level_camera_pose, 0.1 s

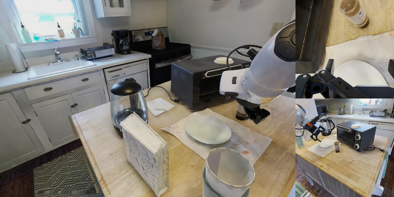R 311 300 445, 22 76 61, 44 48 -76, 88. Camera 422, -3 48 88, 100 6 0
R578575361522576561544548424088

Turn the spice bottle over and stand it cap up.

R586574374554574540550510414088
